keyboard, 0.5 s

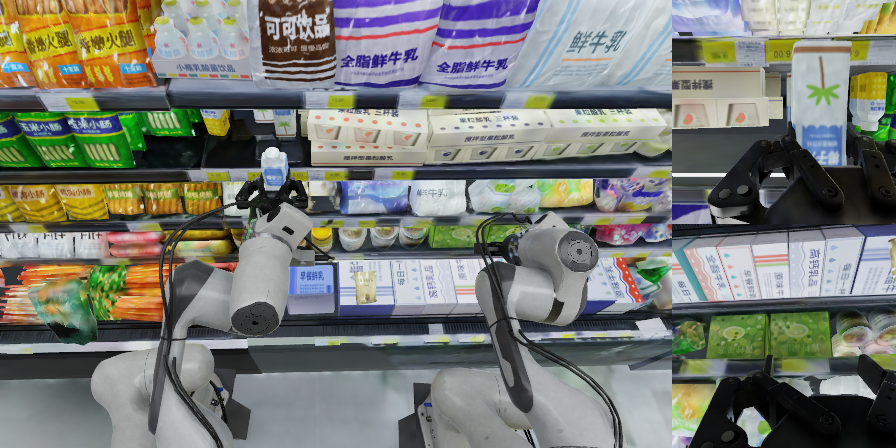R 428 857 457, 4 88 48, -100 2 4, 87. L -115 620 502, -2 22 98, -100 -1 -2, 49. Camera 1462, 1 85 52, 100 -2 0

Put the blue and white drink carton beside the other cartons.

L> r2 w10 x40
